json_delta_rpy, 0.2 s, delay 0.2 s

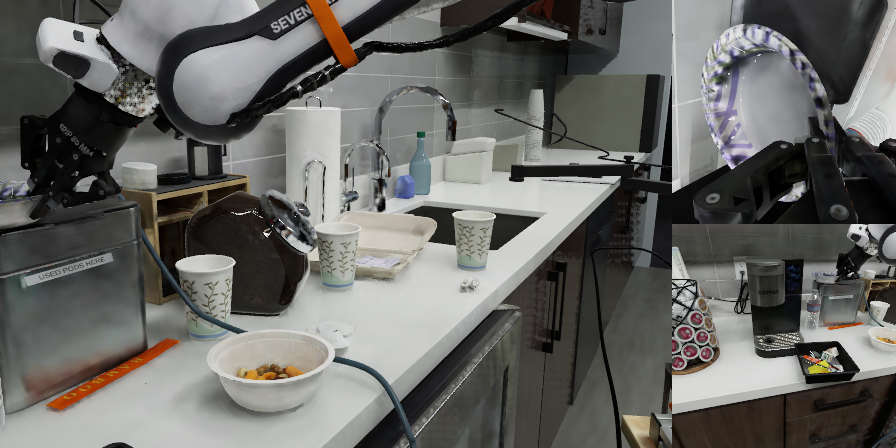R 834 3 243, 66 -5 -75, -74 6 -66, 10. Camera 380 620 372, 17 -96 -21, -98 -18 0

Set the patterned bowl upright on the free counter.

{"arm": {"position": {"x": -3.3, "y": 1.7, "z": 16.3}, "grip": 0.12}}
